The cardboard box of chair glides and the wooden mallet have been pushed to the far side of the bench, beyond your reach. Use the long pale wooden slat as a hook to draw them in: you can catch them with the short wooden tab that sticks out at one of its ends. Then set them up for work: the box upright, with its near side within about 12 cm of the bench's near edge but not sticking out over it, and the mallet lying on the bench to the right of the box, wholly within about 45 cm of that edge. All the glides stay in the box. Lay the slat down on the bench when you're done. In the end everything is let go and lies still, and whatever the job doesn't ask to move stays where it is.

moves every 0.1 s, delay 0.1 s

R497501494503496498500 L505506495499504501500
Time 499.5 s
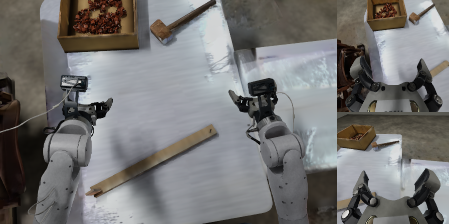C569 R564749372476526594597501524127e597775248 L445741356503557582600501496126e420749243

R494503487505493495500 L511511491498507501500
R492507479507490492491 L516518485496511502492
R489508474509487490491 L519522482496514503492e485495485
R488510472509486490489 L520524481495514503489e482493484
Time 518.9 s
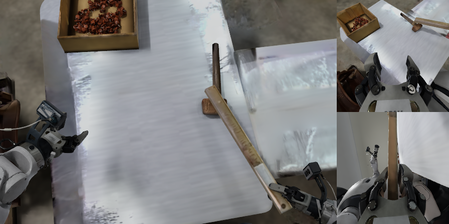C569 R579770293411511545508599490023e614758191 L440733331552550570580500441071e389695211

R497467503506499503490
R482469513506500503490e512494504
R475482517503500501490e514494506
R468494514
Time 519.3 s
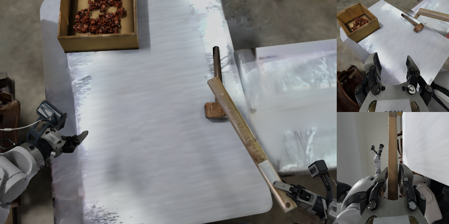C569 R577760295411506545505600497023e618754190 L440733331552550570580500441071e389695211

R467495515501499501490
R467495516
R468494517
R468494517
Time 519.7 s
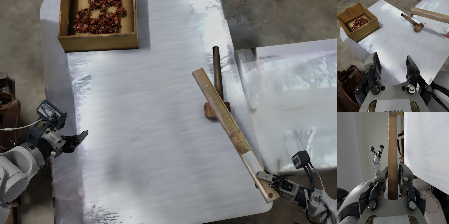C569 R564758301411505545504600497023e620757195 L440733331552550570580500441071e389695211

R467494516
R467495516501499501490
R467494516
R467495517
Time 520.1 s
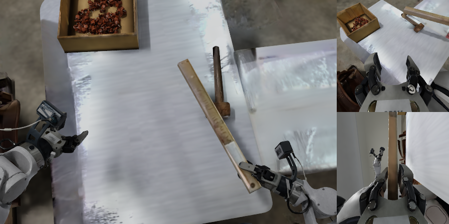C569 R552757308411504546504600498023e620761203 L440733331552550570580500441071e389695211

R467494517
R468494517502499500490
R468495517
R468496517
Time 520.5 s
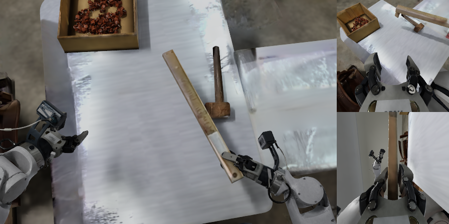C569 R539755315411504545504600500023e618766213 L440733331552550570580500441071e389695211

R468495517
R468495518
R468496518501499501490e479513527
R468497518e477512526
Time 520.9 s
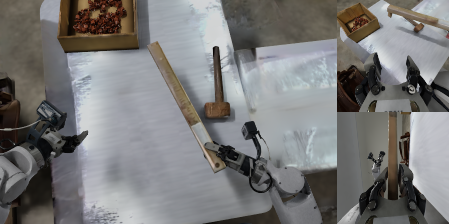C569 R527753322411503545504600500023e613771224 L440733331552550570580500441071e389695211

R468497518
R468498519
R468498519
R469499519
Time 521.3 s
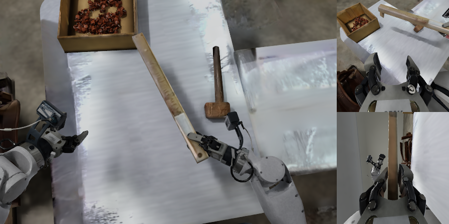C569 R514752330411502545503600501023e604775234 L440733331552550570580500441071e389695211

R469499519500500501490
R469500519
R468501519
R468501519
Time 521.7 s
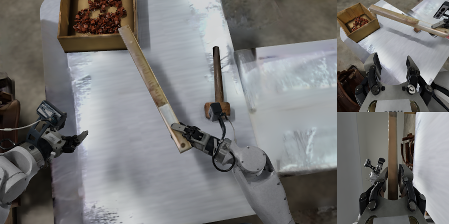C569 R502752337411502545502600501023e595776243 L440733331552550570580500441071e389695211

R468500519
R469500519
R469500520
R469501520
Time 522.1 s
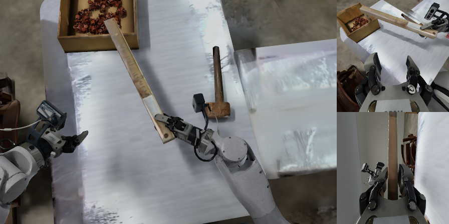C569 R489752345411501545502600501023e586775252 L440733331552550570580500441071e389695211

R469501520500501499490
R471501518
R475500514
R480500512
